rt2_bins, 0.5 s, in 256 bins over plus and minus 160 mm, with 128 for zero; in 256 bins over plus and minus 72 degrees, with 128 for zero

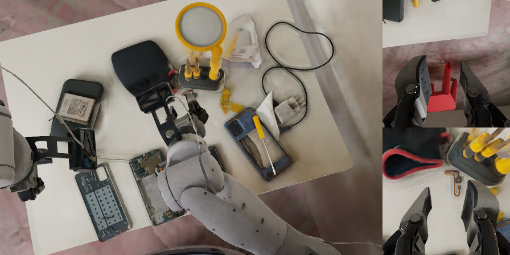R 480 11 60, 77 4 -64, 30 -91 30, 37. L 320 269 223, 0 0 -100, -100 -9 0, 35. Camera 171 10 1084, 25 -1 -97, -6 -100 0

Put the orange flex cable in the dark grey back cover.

0 138 116 118 126 129 122 181 128 128 128 128 128 128 182
